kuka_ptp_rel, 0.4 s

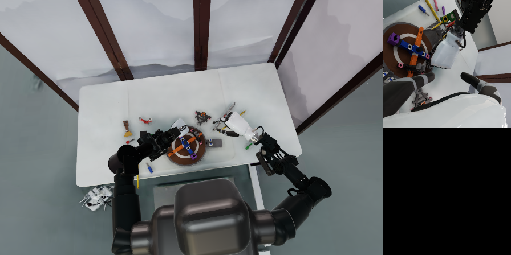R joints 29 -37 45 86 -93 -18 29, 415 -107 257, 10 86 -51, 49 40 77, 35, tips -31 127 185, -36 177 193, -34 130 137, -57 133 135, -75 133 133. L joints -83 4 28 -59 89 -9 5, 468 70 34, -12 22 -97, 48 -84 -25, 29, tips 48 128 182, 54 172 190, 48 129 136, 70 130 131, 89 132 128. Camera 40 19 1244, 36 -2 -93, -8 -100 -2

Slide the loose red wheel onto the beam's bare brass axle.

R: PTP_REL {A1 -0.41, A2 -4.35, A3 -0.82, A4 3.13, A5 -2.19, A6 1.87, A7 -4.29}
R: GRIP(19.8)
R: SET_thumb({thumb_x 1.7, thumb_y 4.9, thumb_z -2.1})
R: SET_index({index_x 1.2, index_y -7.0, index_z -1.4})
L: PTP_REL {A1 -0.25, A2 0.39, A3 0.05, A4 -0.94, A5 0.01, A6 0.09, A7 0.49}
L: GRIP(46.3)
L: SET_thumb({thumb_x 1.2, thumb_y -3.0, thumb_z 1.1})
L: SET_index({index_x 1.1, index_y 6.6, index_z 0.7})
